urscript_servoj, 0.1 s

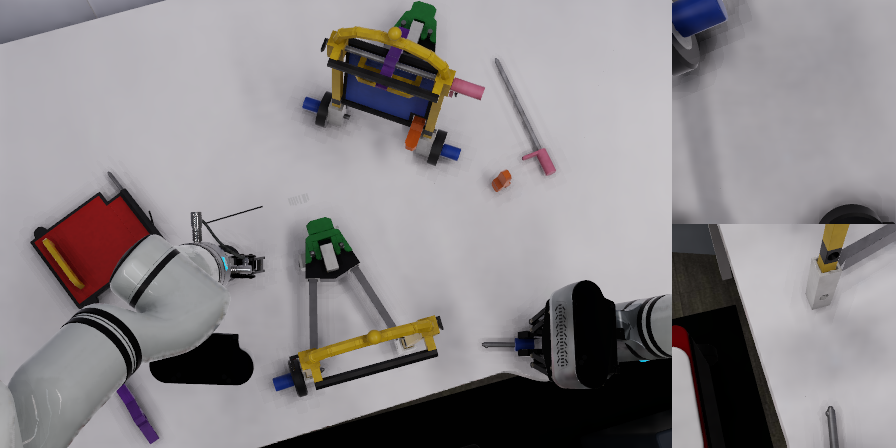R joints -7 109 -107 -82 48 60 286, 213 -196 18, 14 37 -92, 96 -29 3, 14. L joints -60 -108 158 42 117 39 -37, 400 122 20, 25 -8 -96, 28 96 -1, 43. Camera 163 50 978, 25 -7 -97, -27 -96 0
servoj([-0.1244, 1.8998, -1.8706, -1.4313, 0.8362, 1.0429, 4.9877]) # right
rq_move(197) # right
servoj([-1.0421, -1.8899, 2.7529, 0.7338, 2.0366, 0.6778, -0.6459]) # left
rq_move(79) # left

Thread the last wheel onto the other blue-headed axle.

rq_move(255) # right
servoj([-1.0414, -1.8838, 2.7533, 0.7425, 2.0384, 0.6800, -0.6497]) # left
rq_move(255) # left
